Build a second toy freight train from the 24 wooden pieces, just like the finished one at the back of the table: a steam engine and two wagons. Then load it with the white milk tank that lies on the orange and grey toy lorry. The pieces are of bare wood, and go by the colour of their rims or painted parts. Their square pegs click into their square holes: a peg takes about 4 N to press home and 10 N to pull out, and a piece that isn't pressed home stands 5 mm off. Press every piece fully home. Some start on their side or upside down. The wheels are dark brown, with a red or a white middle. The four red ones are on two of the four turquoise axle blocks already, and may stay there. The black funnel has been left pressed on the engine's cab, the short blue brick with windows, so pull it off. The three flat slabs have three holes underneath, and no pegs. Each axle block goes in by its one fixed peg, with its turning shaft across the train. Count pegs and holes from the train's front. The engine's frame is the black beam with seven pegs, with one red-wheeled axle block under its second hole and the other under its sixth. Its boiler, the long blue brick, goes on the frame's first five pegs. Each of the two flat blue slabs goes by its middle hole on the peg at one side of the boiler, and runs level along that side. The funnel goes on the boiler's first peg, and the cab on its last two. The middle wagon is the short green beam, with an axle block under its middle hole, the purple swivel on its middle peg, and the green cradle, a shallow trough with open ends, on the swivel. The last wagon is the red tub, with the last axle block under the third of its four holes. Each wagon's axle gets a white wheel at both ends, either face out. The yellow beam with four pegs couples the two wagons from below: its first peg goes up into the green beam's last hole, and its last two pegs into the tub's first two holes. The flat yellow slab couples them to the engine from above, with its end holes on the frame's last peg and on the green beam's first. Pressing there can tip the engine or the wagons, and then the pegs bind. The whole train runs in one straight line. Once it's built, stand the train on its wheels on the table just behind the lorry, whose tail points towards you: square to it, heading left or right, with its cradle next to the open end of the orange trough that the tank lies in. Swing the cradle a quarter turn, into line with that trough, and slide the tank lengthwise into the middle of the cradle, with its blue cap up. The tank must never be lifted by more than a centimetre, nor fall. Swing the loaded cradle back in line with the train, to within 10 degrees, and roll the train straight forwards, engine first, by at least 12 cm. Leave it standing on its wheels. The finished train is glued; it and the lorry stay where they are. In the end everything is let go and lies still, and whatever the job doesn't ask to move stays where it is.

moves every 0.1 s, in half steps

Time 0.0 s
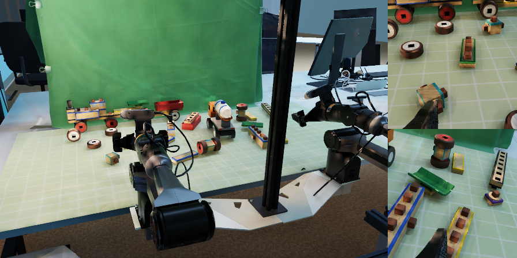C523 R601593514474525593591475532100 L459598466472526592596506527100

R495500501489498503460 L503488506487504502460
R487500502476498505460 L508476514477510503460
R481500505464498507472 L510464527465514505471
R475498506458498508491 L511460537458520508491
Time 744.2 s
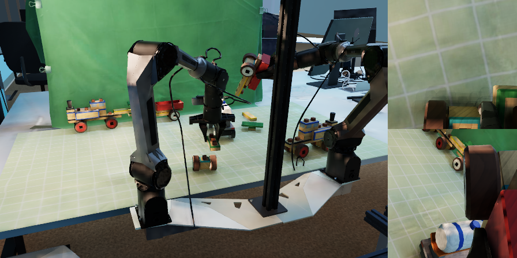C523 R559558524415532542525456586052 L516608485500597524600497509031

L508494442
L502498445502500504490
L500500444
L498500452
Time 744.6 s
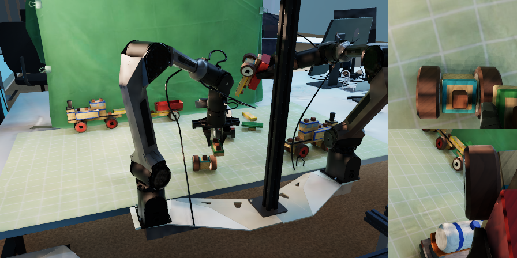C523 R559558524415532542525456586052 L518608476501597525600497508031

L495498469
L488502488
L481508501
L481510505502500504490
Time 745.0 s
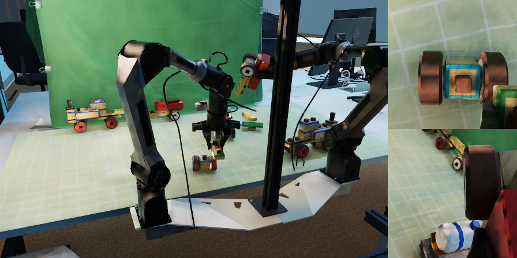C523 R559558524415532542525456586052 L517609473499597524600498509031

L481510510
L487506511
L487504514
L489504515
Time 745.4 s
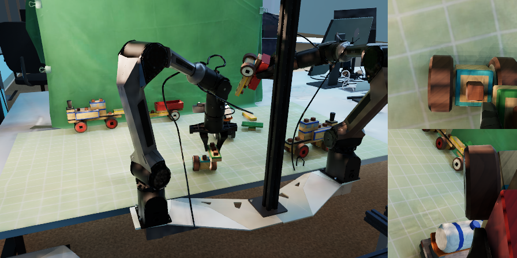C523 R559558524415532542525456586052 L516611474499597525600499509031

L490504513
L492502509
L494502506
L495500504
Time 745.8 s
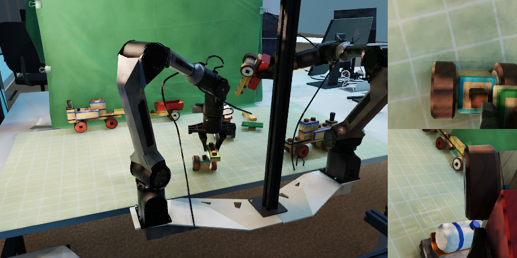C523 R559558524415532542525456586052 L515611475499597525600498509031

L496500502
L496500502
L496500502
L495500504
L495500504
L496500502
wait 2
L492500509
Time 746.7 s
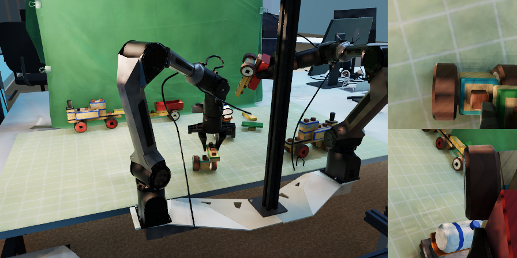C523 R559558524415532542525456586052 L514611476499597526600499509031

L486500515
L484502519
L483502520
L485504521
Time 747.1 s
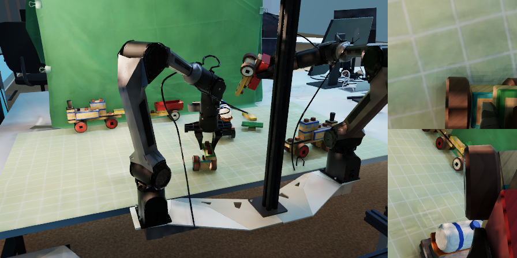C523 R559558524415532542525456586052 L511611479498596526600500508031

L486504520
L487504518
L491502516
L495502513
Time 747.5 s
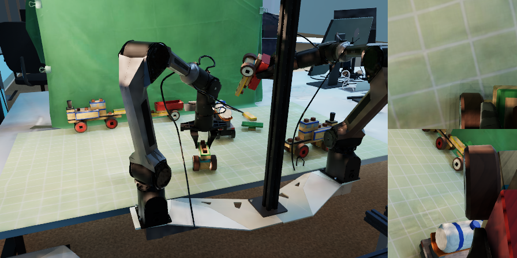C523 R559558524415532542525456586052 L508612482497596526600501508031

L500504507
L505506503
L506506501
L507508500
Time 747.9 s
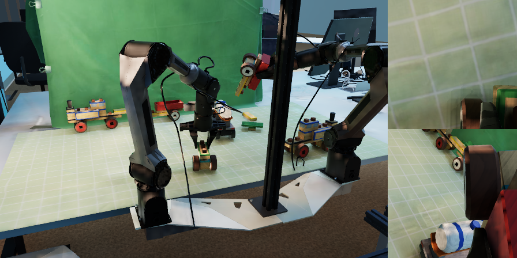C523 R559558524415532542525456586052 L508612483498596527600500507031

L504512498
L504512498
L504512498
L504512498
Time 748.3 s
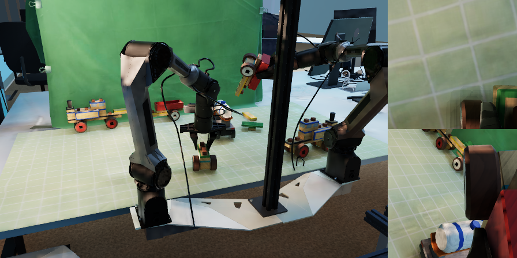C523 R559558524415532542525456586052 L508614483498596526600500507031

L504508498
L503506499
L503504499
L503502499
L503502499
L504502498
L504502498
L503502499
hold
hold
hold
L504502498
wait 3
L505500499
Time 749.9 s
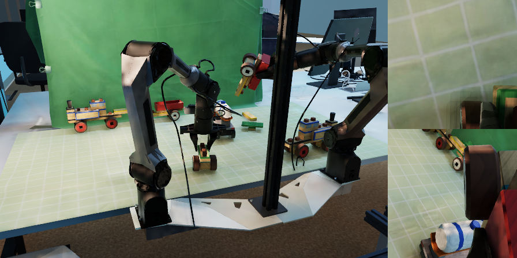C523 R559558524415532542525456586052 L508615483498597526600500507031

L507502495
L506502497
L506500497
L505500499
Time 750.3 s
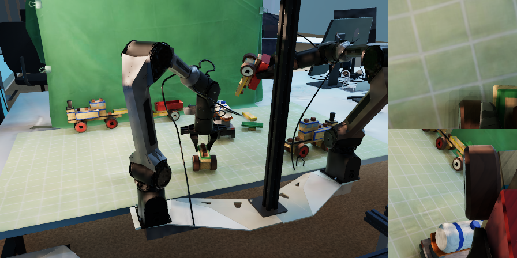C523 R559558524415532542525456586052 L508615483498597526600500509031

L504500498
L504500498
L504500498
L504500498
L504500498
L504500498
hold
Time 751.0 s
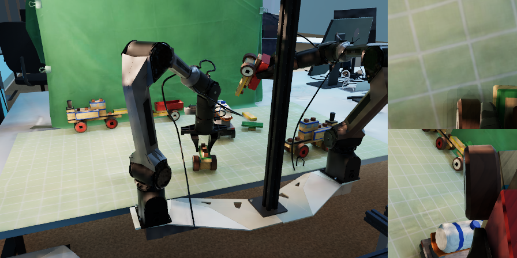C523 R559558524415532542525456586052 L509615482498597526600499508031

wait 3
L499504502
L496508502
L497508501
L496510500
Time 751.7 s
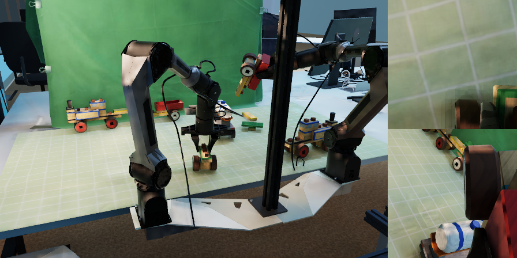C523 R559558524415532542525456586052 L509615483499596526600499508031

L496510500
L496512500
L496512500
L496512500
L496512500
L496512500
L496512500
L496512500
L497512498
L497512498
L497512498
L497512498
L497512498
L497512498
L497512498
L498506499
L499502497
L499496497
L499490497
L499484497
L499478497
L500480500
L500482500
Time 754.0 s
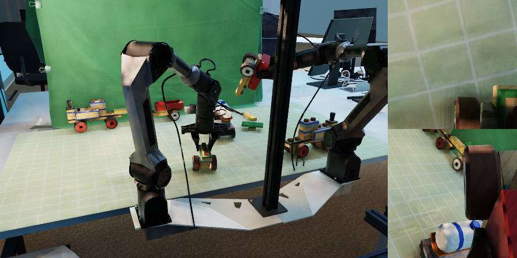C523 R559558524415532542525456586052 L509614482499597526600499509031

L499486502
L499488502
L501488503
L501488503
L501488503
L499488502
L499488502
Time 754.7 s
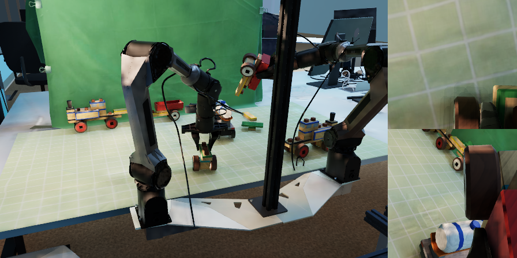C523 R559558524415532542525456586052 L509614482499597526600499509031

L499490502
L500492500
L500492500
L500494500
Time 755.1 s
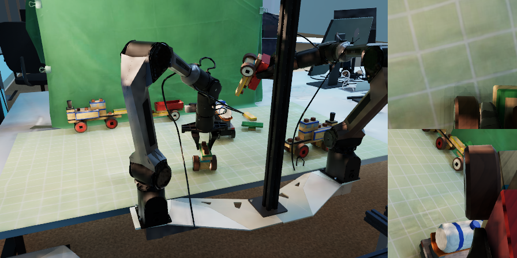C523 R559558524415532542525456586052 L509613482499597526600499509031

L500496500
L500496500
L500496500
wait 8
L496504502500498496490
L492508502501494494490
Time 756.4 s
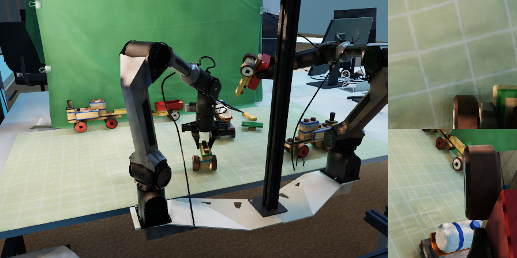C523 R559558524415532542525456586052 L509613482499597526600498509031

L489510503501494494490
L492514502500494496490
L496516502
L498514503
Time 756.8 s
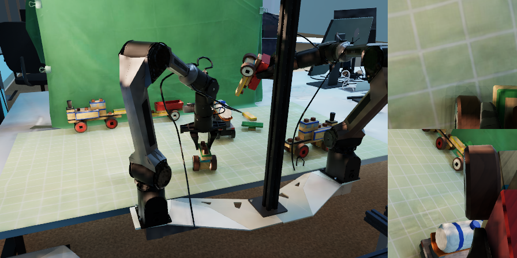C523 R559558524415532542525456586052 L509613482501597526599496511031

L497512501
L497512501
L496512500
L497512501
L497512501
L497510501
L496510500
L496512500
L497512501
L497510501
L497510501
L497510501
L496514502
L496518502
L496518502
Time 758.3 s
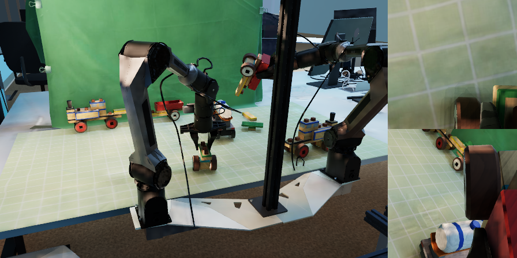C523 R559558524415532542525456586052 L509614483501596526599496510031

L497516501
L497514501
L496514500
L496514500
L496514500
L497514501
L496514502
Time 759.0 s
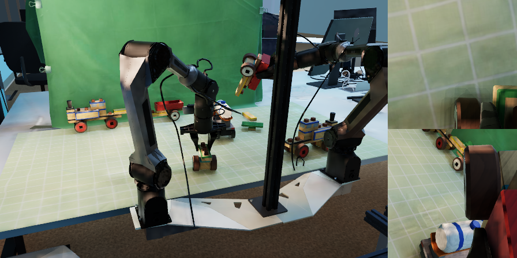C523 R559558524415532542525456586052 L509614483501596526599496510031

L497510501
L497508501
L497508501
L497508501
L497508501
L497506501
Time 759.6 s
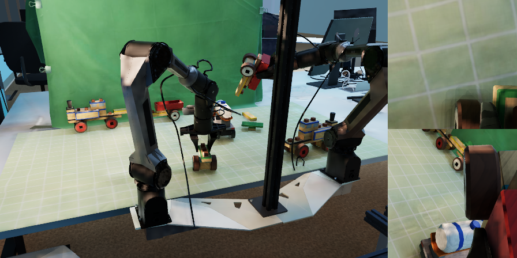C523 R559558524415532542525456586052 L508615483501597526599496511031

L497504501
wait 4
L501504498
L504506498
L502508497
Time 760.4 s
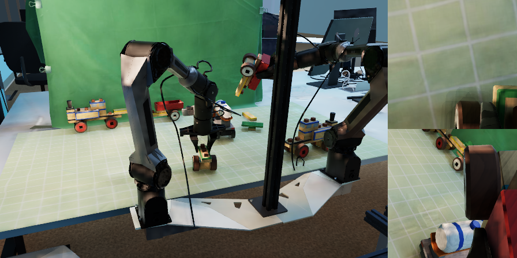C523 R559558524415532542525456586052 L508616483501597526599495512031

L500510496
L501506498
L500506500
hold
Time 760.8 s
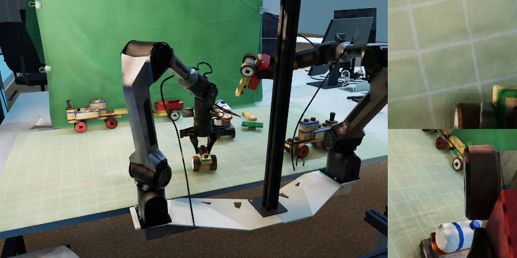C523 R559558524415532542525456586052 L508617483501597526599495512031

hold
hold
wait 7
L499508495499502502490
L496516491496502502490
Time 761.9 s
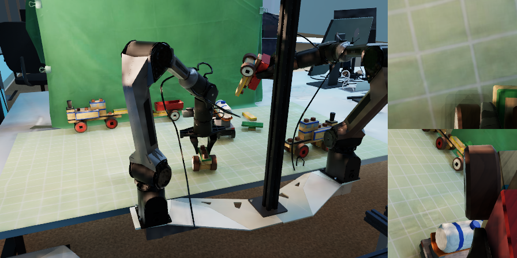C523 R559558524415532542525456586052 L508617483501596526599496511031

L494522487493500505490
L490526485492500507490
L487530483492498507490
L484536479489494507490
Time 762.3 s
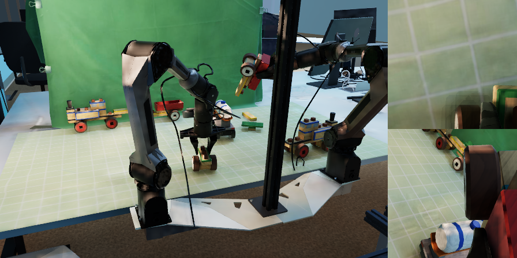C523 R559558524415532542525456586052 L508617483501596527599496511031

L487534479489494507490
L488530481490496506490
L489526482490500506490
L488526484490506506490
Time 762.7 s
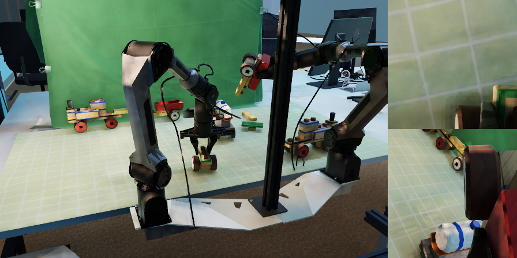C523 R559558524415532542525456586052 L508618483501596527599496511031

L488526484490506506490
L487526483490504506490
L489526482491500504490
L490526481491496504490
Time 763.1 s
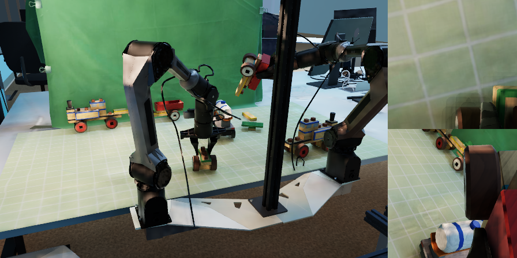C523 R559558524415532542525456586052 L509618483501596527600497509031

L492518486494494503490
L494508494496494500490
L497504498498496499490
L498500499499498497490
L498494499
L499490497498494499490
L498488499
L496486500498496499490
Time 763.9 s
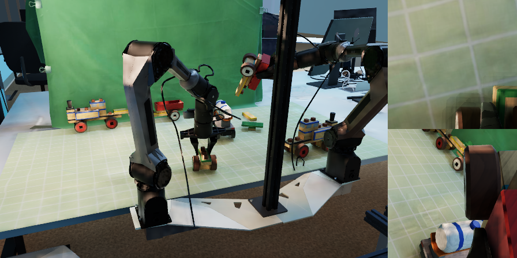C523 R559558524415532542525456586052 L508618483501596527599497510031

L497486501
L499486502
L500486500
L500486500
L499486502
L499486502
L499486502
L500486500
L500486500
L500486500
L499486502
L499486502
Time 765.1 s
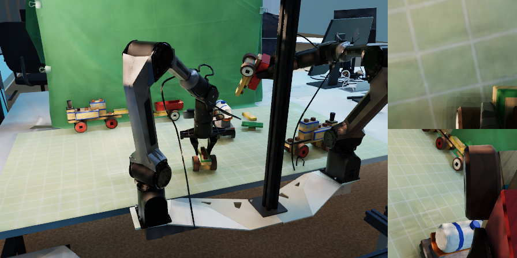C523 R559558524415532542525456586052 L508618482500597526599497511031

L501486503
L502486504
L501486505
L501486505
L501484505
L501480505
L501476505
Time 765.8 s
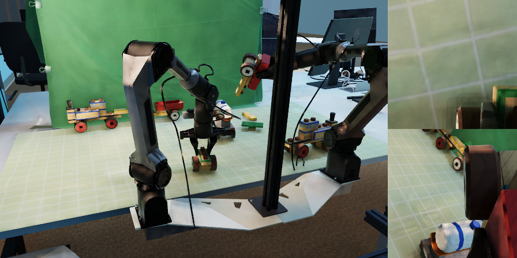C523 R559558524415532542525456586052 L508618482500597525599497511031

L501474505
L501476505
L503480506
L503484506
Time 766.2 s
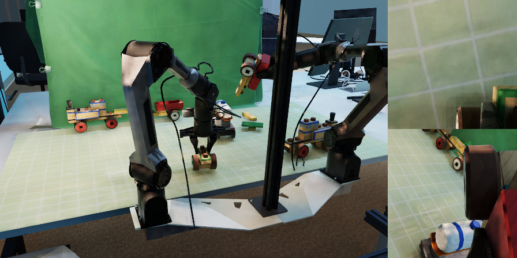C523 R559558524415532542525456586052 L508617482500597525599497511031

L502484508
L502484508
L503484506
L503484506
L503484506
L503484506
L503484506
L501488505
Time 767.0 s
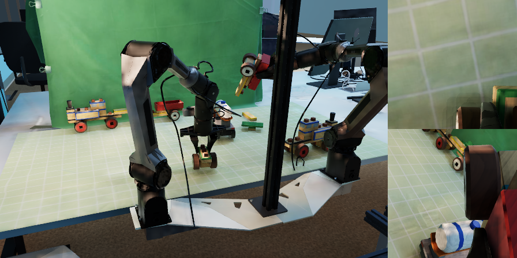C523 R559558524415532542525456586052 L508616482500597525599497511031

L500490504
L500490504
L501490503
L502490504
L502492504
L501492503
L501492503
L501492503
L500492504
L500492504
L501492503
L502492504
R497504498488502505490 L502500504
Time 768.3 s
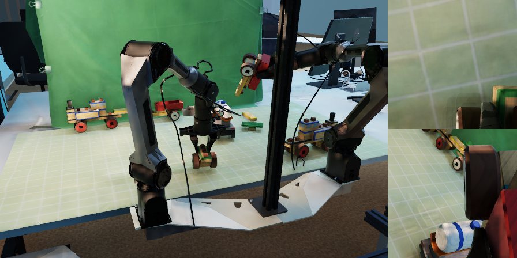C523 R559558524415532542525456586052 L508616482501597526599496511031

R494510499475504506490 L502508504
R492516498460508509490 L503514502
R491522499453508510490 L504522500
R492524498450510510490 L504520500
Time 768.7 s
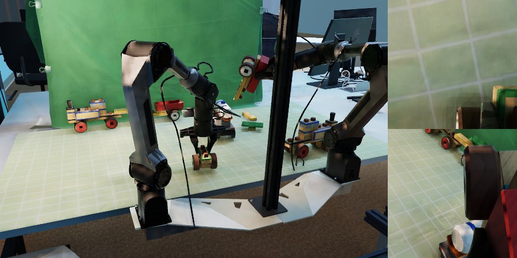C523 R558560524415536539532476592052 L508617482501597525599496512031

R492524498450510510490 L502514501
R491524495448510509490 L501508503
R490522494449510508490 L501506503
R491522492449510508490 L501506503
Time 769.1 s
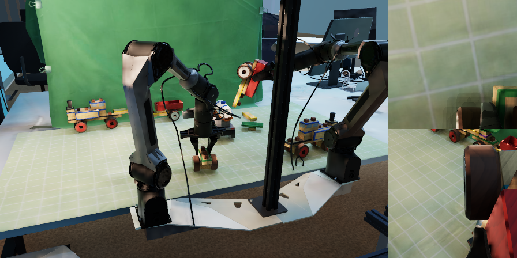C523 R557563524415540535538500592052 L508618482501597525599496512031

R492524493450510506490 L501506503
R492524493450512506490 L501506503
R492524493450512506490 L501506503
R492524493451514504490 L501506503
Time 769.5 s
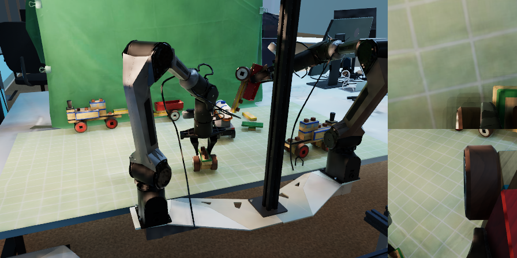C523 R555567524416546529545531584052 L509618482501597525599496512031

R492524493450514503490 L499504502
R494524494451516501490
R495524493451516501490
R495524493452516500490
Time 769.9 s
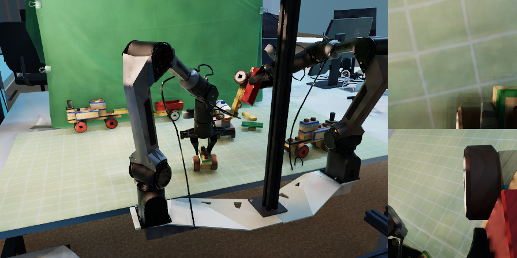C523 R554571523418552523552553567052 L509618483501597526599496512031

R495524493452516500490
R495524493452518500490
R495524493452520500490
R497524494453520498490
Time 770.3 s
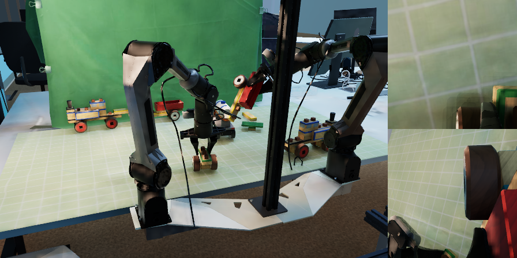C523 R553574523420557518558569544052 L509618483501596526599496511031

R498524492454520496490
R498526492454520496490
R498526492455520494490
R498526492455522494490
